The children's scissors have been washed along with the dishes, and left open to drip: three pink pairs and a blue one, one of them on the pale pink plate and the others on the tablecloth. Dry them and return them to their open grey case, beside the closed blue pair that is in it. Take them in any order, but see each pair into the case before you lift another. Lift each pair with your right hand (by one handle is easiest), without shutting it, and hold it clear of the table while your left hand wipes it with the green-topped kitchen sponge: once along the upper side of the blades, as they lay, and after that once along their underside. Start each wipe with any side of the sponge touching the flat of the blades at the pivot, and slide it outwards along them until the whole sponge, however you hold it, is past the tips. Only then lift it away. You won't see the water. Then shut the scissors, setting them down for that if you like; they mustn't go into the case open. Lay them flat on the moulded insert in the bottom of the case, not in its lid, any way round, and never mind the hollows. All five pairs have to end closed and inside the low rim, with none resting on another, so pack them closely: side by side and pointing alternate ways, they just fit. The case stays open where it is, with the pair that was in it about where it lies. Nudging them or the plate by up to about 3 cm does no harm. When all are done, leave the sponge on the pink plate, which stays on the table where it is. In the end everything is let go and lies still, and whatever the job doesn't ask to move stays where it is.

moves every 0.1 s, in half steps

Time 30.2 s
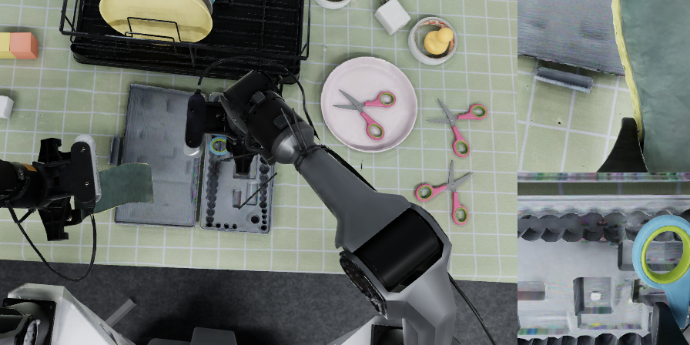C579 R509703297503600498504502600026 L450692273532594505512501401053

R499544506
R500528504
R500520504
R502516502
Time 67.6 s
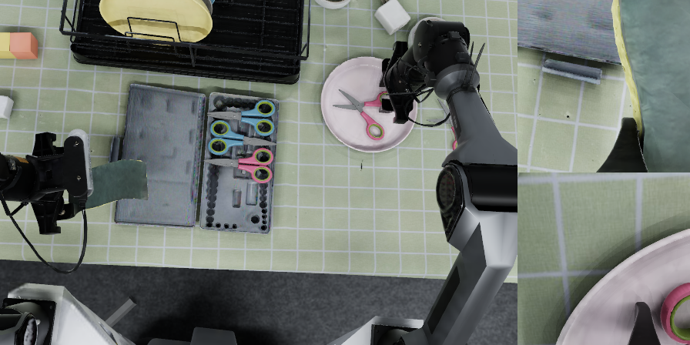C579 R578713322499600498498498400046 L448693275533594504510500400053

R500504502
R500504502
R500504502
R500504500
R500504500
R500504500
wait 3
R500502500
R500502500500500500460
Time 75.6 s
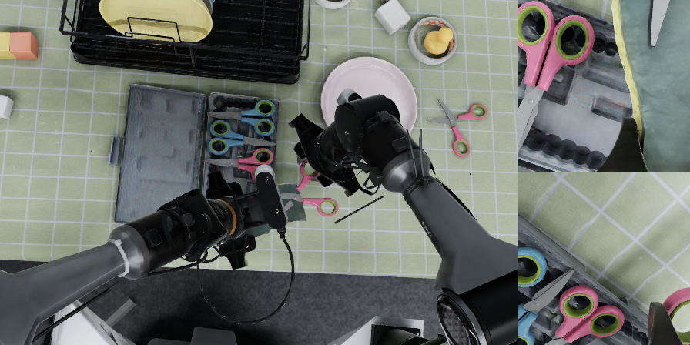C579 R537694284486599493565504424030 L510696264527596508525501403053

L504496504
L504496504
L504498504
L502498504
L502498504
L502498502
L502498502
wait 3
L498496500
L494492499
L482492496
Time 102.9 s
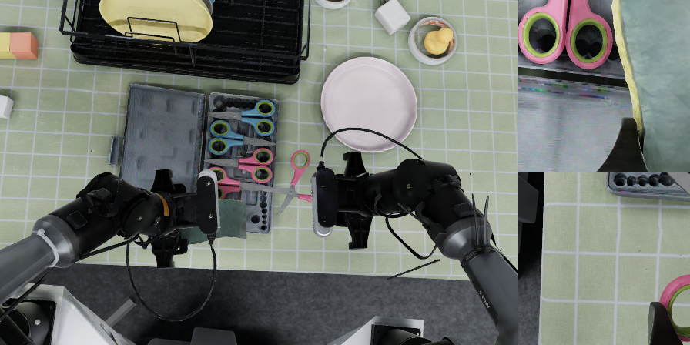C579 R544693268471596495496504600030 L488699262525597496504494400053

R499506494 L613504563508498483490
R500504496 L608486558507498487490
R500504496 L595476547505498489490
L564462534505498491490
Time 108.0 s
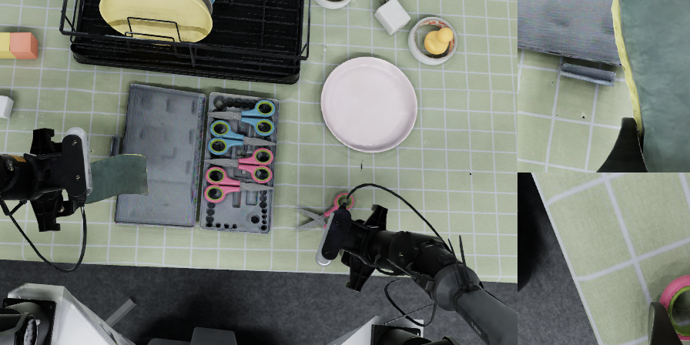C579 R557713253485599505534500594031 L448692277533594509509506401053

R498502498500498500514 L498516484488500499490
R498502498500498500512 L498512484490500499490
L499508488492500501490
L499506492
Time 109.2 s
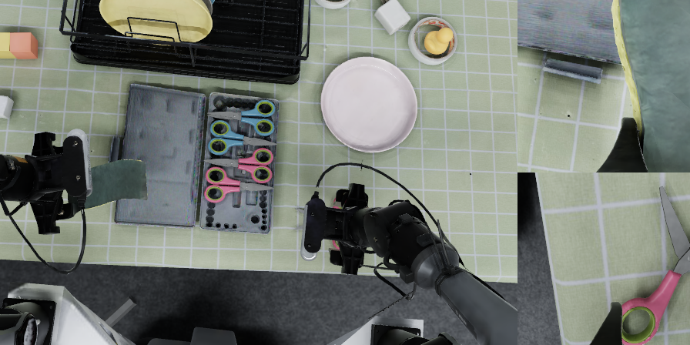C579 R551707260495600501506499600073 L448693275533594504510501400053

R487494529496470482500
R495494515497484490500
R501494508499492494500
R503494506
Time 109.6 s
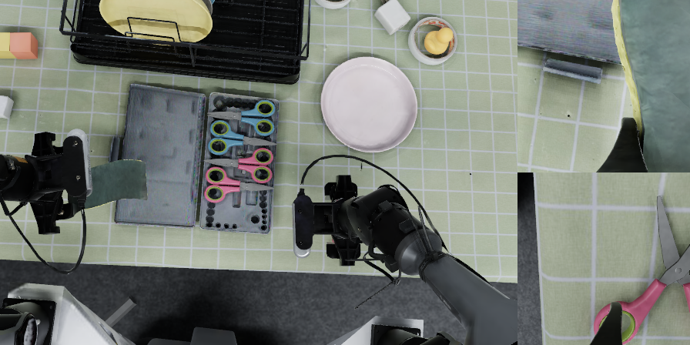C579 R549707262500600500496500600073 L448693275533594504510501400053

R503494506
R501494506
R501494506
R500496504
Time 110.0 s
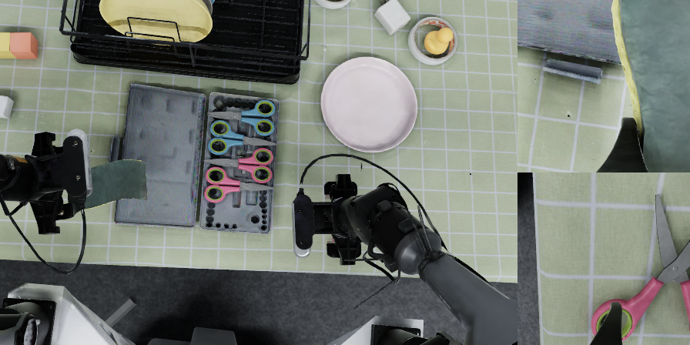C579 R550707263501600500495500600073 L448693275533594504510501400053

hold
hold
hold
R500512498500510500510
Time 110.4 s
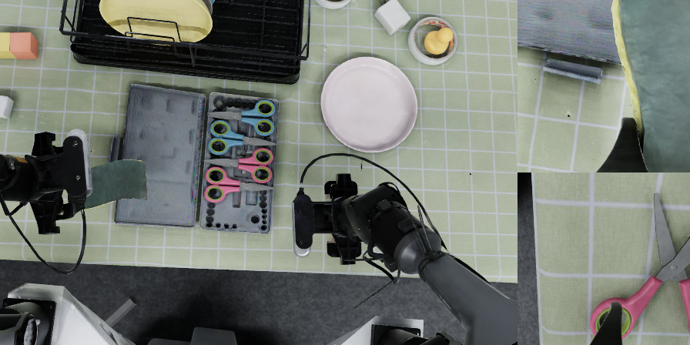C579 R550707263502600500496500600076 L448693275533594504510501400053

R500526496500516500510
R500536496500514500506
R500540496500510500500
R500534496
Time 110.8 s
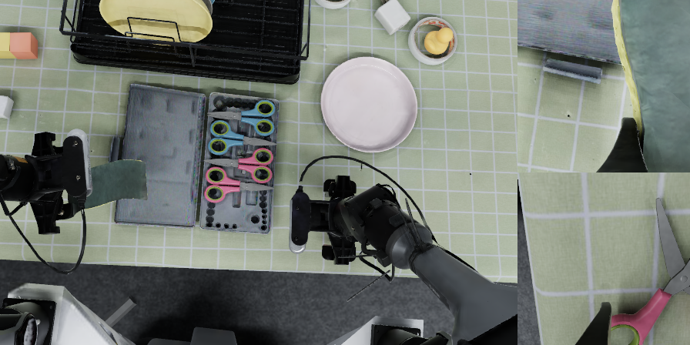C579 R549711262502600498503501600084 L448693275533594504510501400053

R502528496
R502518496
R502512496
R502506496
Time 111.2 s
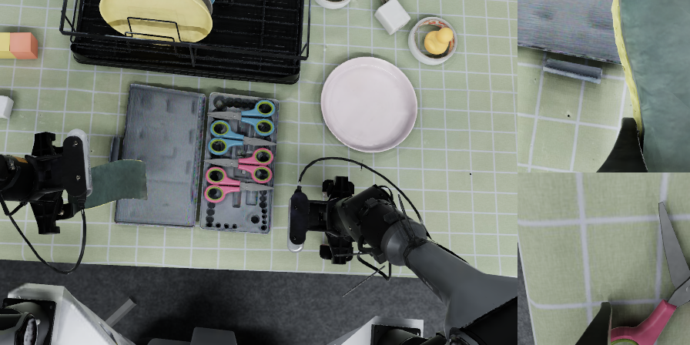C579 R549713263502600499503501600084 L448693275533594504510501400053

R502506496
R502506496
R503506494
R502504496
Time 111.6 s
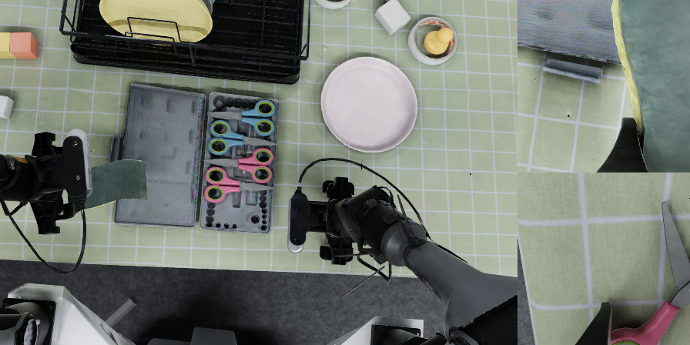C579 R549714262502600499503501600084 L448693275533594504510501400053

hold
hold
hold
R502500498500500500491
R502500500500500500491
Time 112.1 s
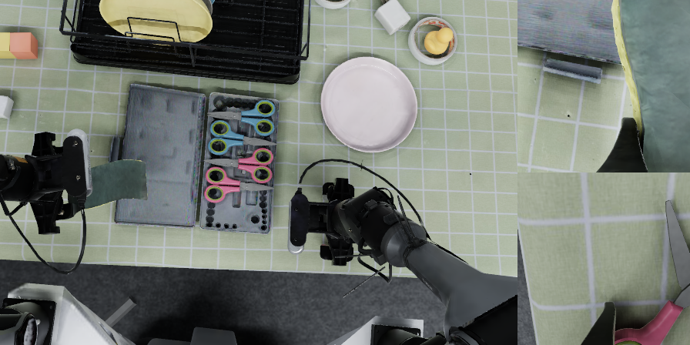C579 R550714262502600499503501600078 L448693275533594504510501400053

R500500500500500500486
R500500502500500500491
R500500500500500500487
R500500500500500500491
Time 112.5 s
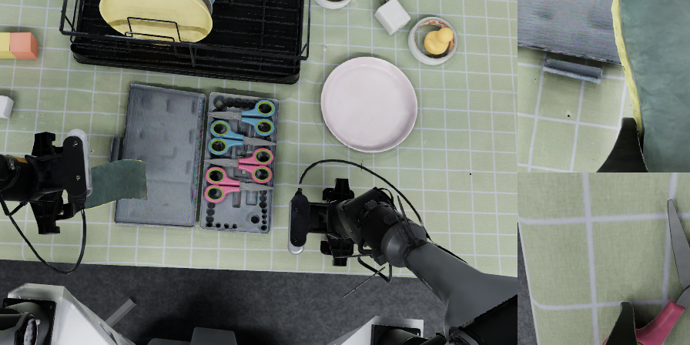C579 R550714262502600499503501600060 L448693275533594504510501400053

R500500502502500500486
R502500500500500500490
R502500500500500500486
R502500498500500500490
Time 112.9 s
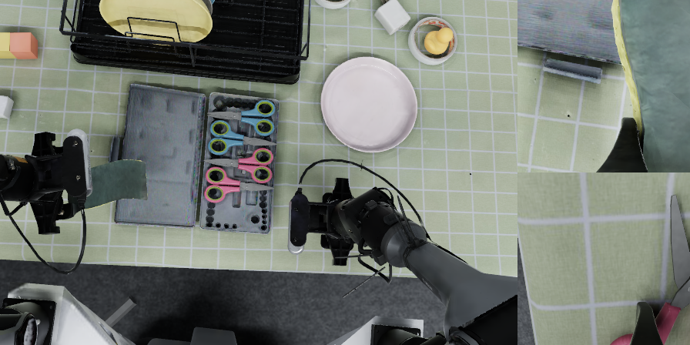C579 R550714262502600499503501600042 L448693275533594504510501400053

R502500498500500500486
R502500500500500500491
R500500500500500500486
R500500500500500500490
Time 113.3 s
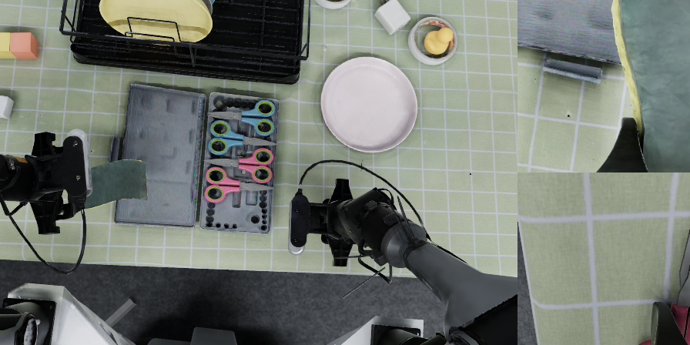C579 R550714262502600499503501600026 L448693275533594504510501400053

R500500500500500500473
R500500502500500500474
R500500502500500500474
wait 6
R500486500
R500474500
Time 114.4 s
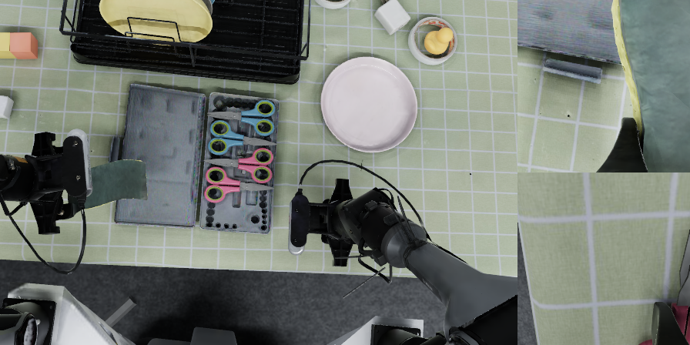C579 R550714262502600499503501600026 L448693275533594504510501400053

R496440502
R492414503
R454414506
R416428508
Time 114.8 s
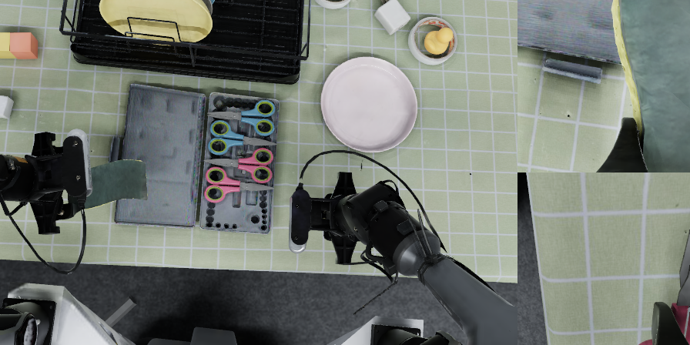C579 R549704263503600500502500600026 L448693275533594504510501400053

R380448510
R364462511498506502490
R366478509498508500490
R372484508498508498490
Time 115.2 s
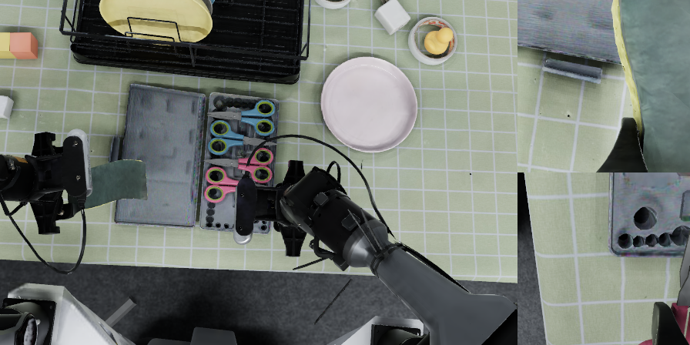C579 R525697267502600501503499600026 L448693275533594504510501400053

R392488506498506498490
R410490503
R440492500
R458494500
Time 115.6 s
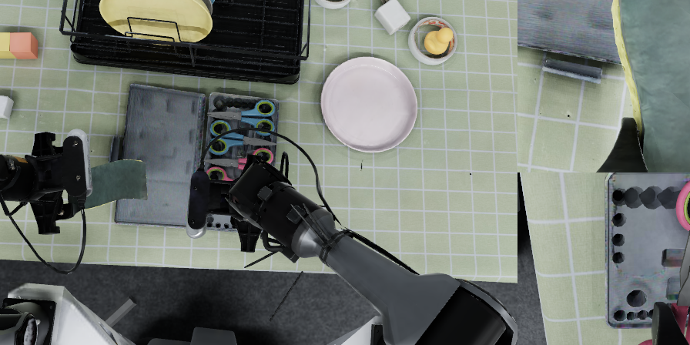C579 R511696268502600500504500600026 L448693275533594504510501400053

R480494498
R490494497
R496496496
R496496496
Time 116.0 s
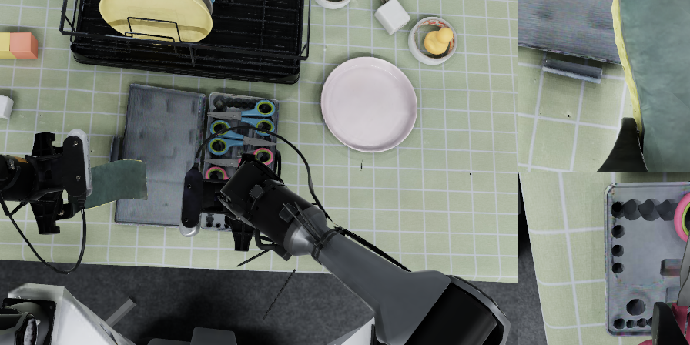C579 R509696268503600500505500600026 L448693275533594504510501400053

R496496496
R496494496
R496494496
R498496498
hold
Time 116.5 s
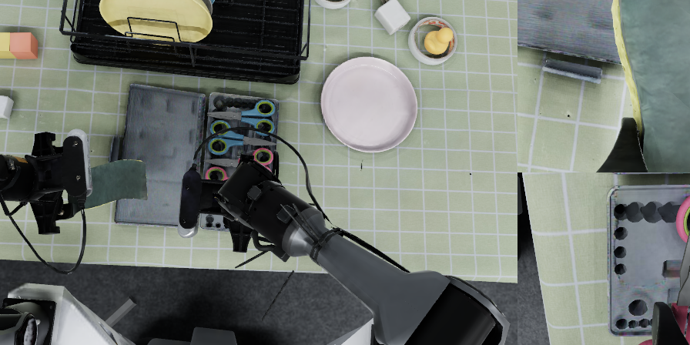C579 R509696268503600499505501600026 L448693275533594504510501400053

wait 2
R500516500
R500534500
R500554498
R502570498
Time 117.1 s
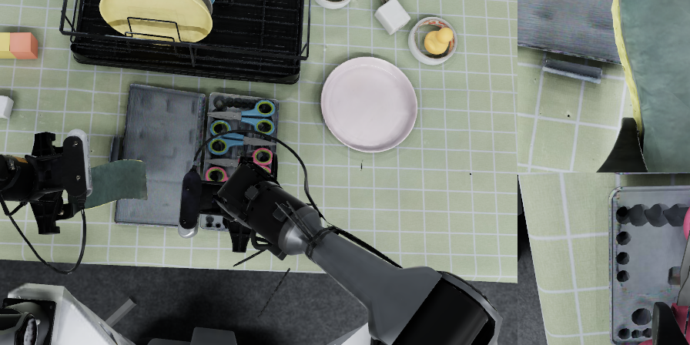C579 R509701267503600499505501600026 L448693275533594504510501400053

R502560498
R502546500
R502526500
R502514500
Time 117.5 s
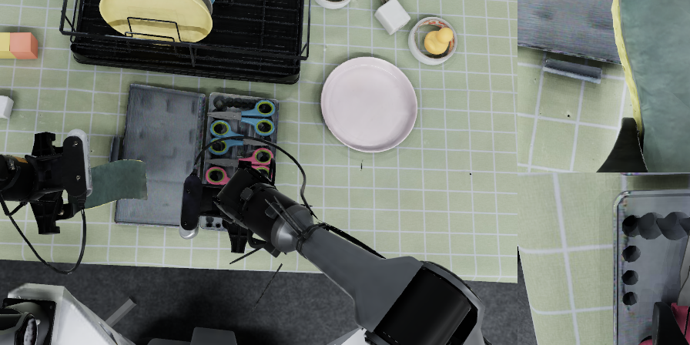C579 R509707267503600499506501600026 L448693275533594504510501400053

R504510500
R504508500
R504508500
R504508500
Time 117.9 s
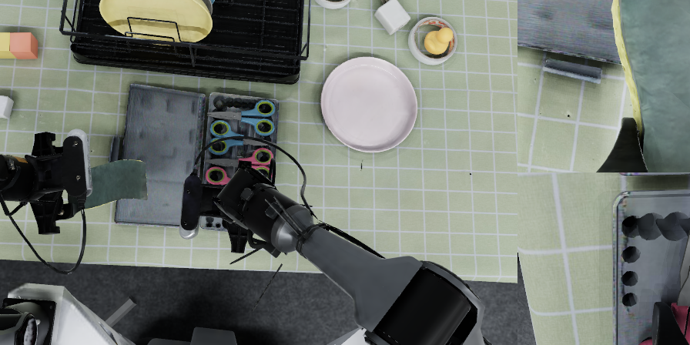C579 R509707267503600499506501600026 L448693275533594504510501400053

R504508500
R502504500
hold
hold
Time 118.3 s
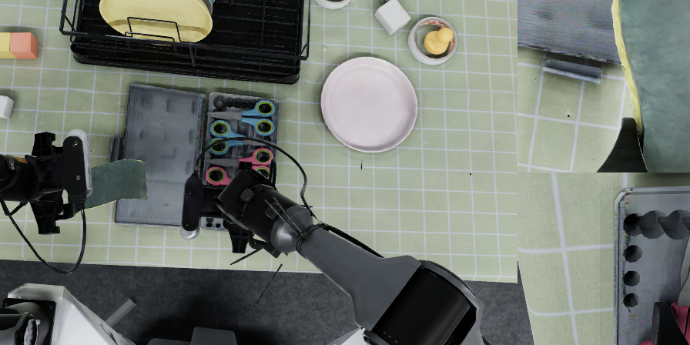C579 R509708267503600499505501600026 L448693275533594504510501400053

hold
R500502498
R498504498
R498504498
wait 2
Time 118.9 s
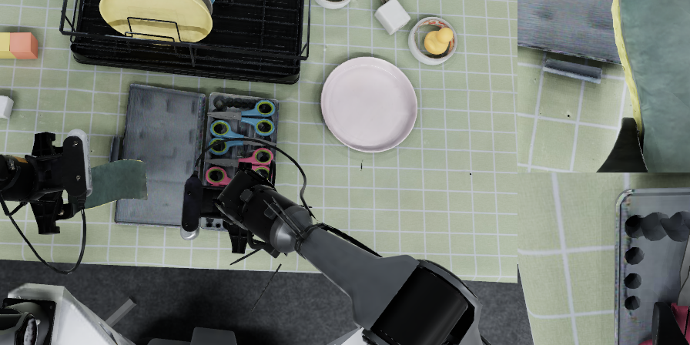C579 R509708267503600499505501600026 L448693275533594504510501400053

hold
R500500498500498500514
R500500498500498500511
R500500500500498500509
hold
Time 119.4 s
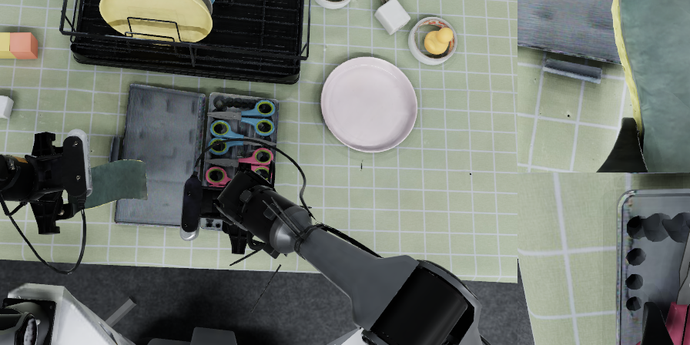C579 R509708267503600499505501600037 L448693275533594504510501400053

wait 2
R500486500
R500474500
R522450500500506500500
R540426502500514500500
R583430502500530500500
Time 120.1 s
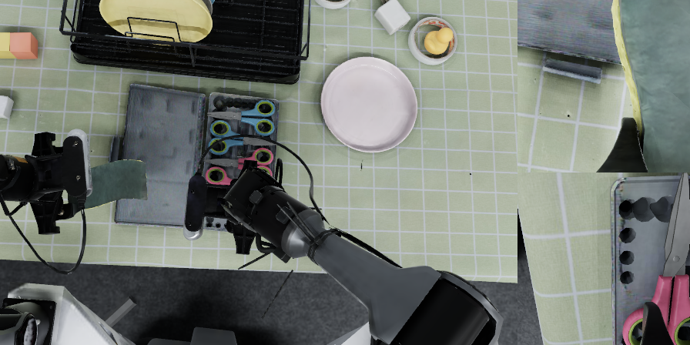C579 R512701267502600500508500600037 L448693275533594504510501400053

R623450500498542500500
R646468498496550498500
R650474495496552500500
R646476498498554500500
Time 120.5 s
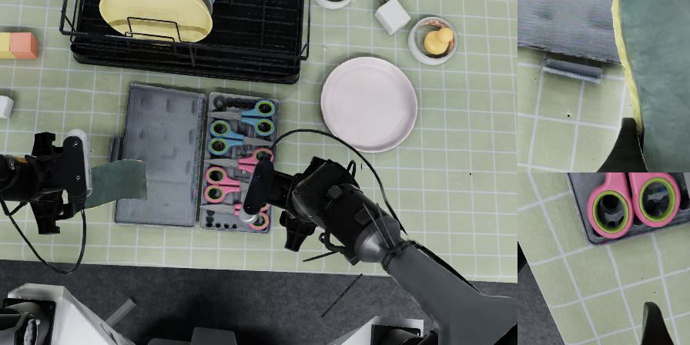C579 R535695268503600499533500594037 L448693275533594504510501400053

R644478496498554502500
R642482496498554502500
R644486494498552502500
R638490495498548502500
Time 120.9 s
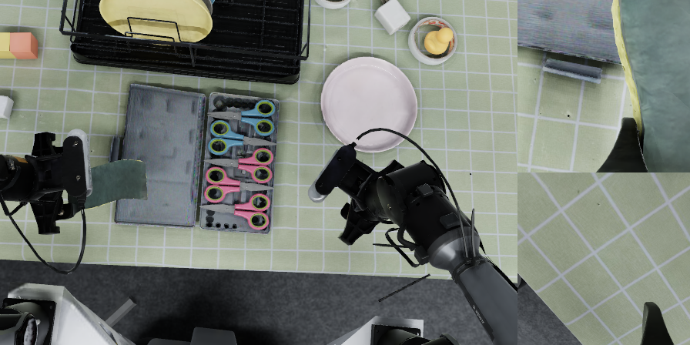C579 R559693268502600499560499580037 L448693275533594504510501400053

R634492493498546502500
R612494493498540502500
R594494493498532502500
R564496494498522502500
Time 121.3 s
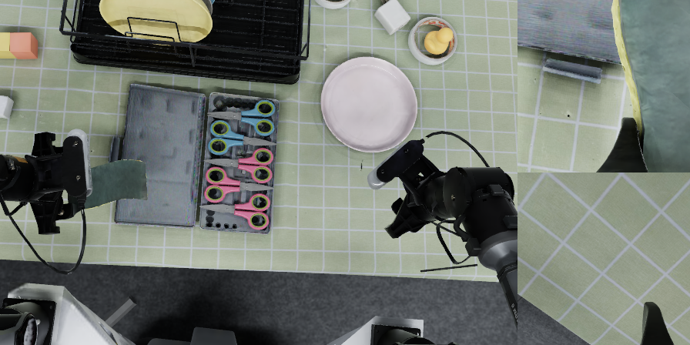C579 R578692268502600499576499565037 L448693275533594504510501400053

R542496494500516502500
R520496494500510502500
R506496495
R500496496
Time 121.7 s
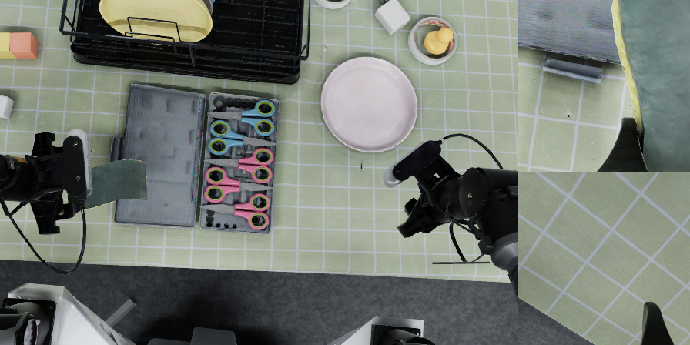C579 R582692268502600499579499562037 L448693275533594504510501400053

R498496496
R498496498
R498496498
R500498496
R500498496
hold
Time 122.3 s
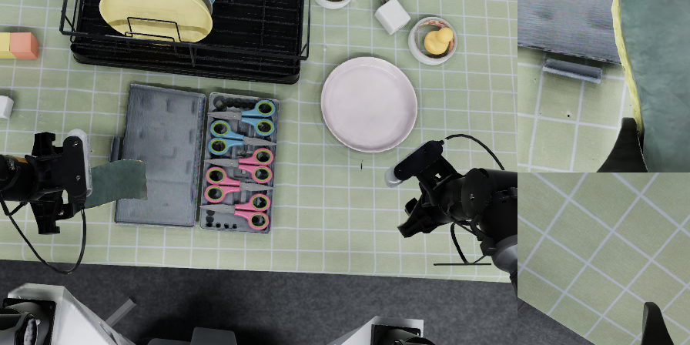C579 R582692268501600499580500561037 L448693275533594504510501400053

hold
hold
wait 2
L514500503
L527500505502498498490
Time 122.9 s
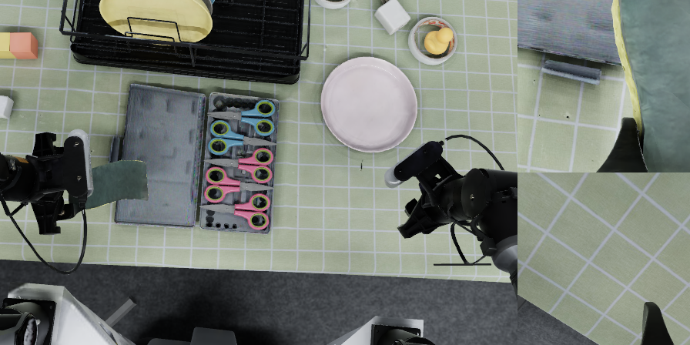C579 R582692268501600499580500561037 L448693275533594503509500400053

L562498514502494496490
L591498523503490494490
L624496532505484491490
L643494542507480491490
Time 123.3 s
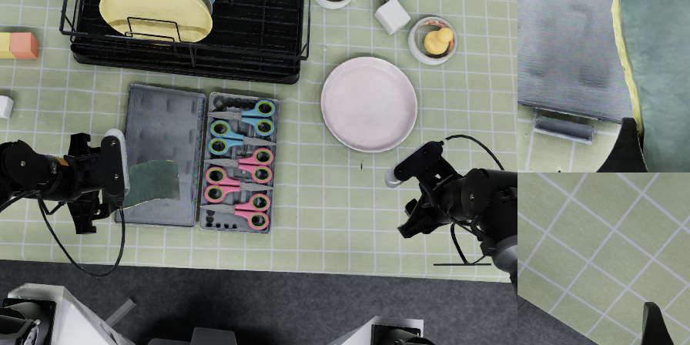C579 R582692267501600499580500561037 L463694276535593503511499401053

L653492547509478491490
L657492549509478489490
L657492549507478489490
L657494549507480489490
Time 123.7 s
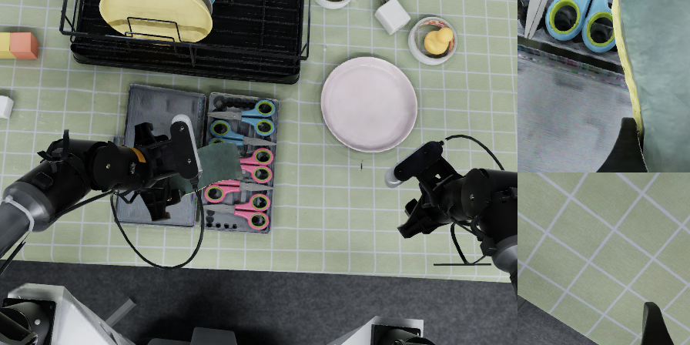C579 R582692267501600499580500561037 L488694282538592509521501402053

L654496551509480489490
L654500555509482489490
L650502558509482489490
L649502562509482489490
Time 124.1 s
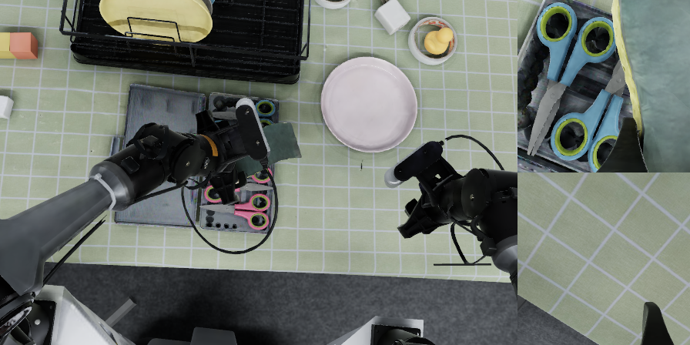C579 R582692267501600499580500561037 L512696290540591515530502405053

L645504564509484487490
L643506566509484487490
L641508569509484487490
L639510569509484487490
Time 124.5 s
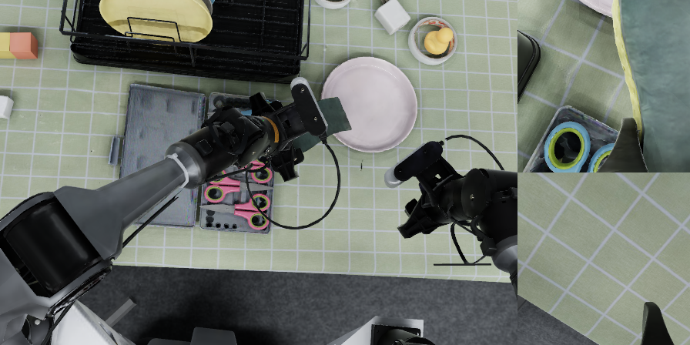C579 R582692267501600499580500561037 L534699301542588522539504408053

L637510565507486489490
L635512563507486489490
L611524551504488496490
L588536540500492500490
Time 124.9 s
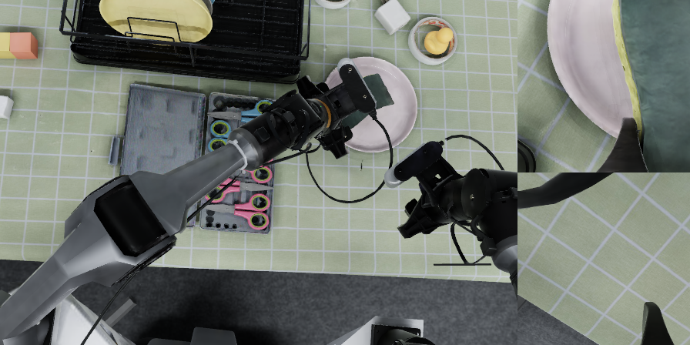C579 R582692267501600499580500561037 L553705311543586527546505411053

L555544525496496504490
L533546513495498507490
L518532504
L514516503
